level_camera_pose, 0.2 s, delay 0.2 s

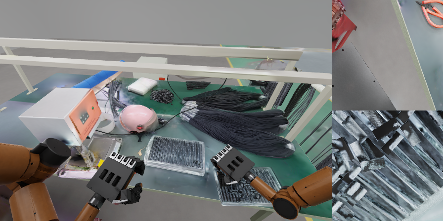R 295 775 423, 0 99 15, 1 15 -99, 15, tips -96 -83 139, -85 -97 137, -57 -108 137, -38 -90 42, -19 -109 35. L -118 628 301, 37 92 17, -17 -11 98, 41, tips -94 77 146, -98 118 149, -73 135 148, -37 90 43, -18 109 35. Base. Head 0 39. Camera 787, 0 63 78, 100 0 0
R574694356500599515501515401015t500500500i500500500m500500500r500500500l500500500 L471657325537592517483489598041t500500500i500500500m500500500r500500500l500500500 B500500500 E500500

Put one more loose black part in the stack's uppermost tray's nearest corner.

R576694355497599515526516405014t497500500 L471657325537592517483489598040
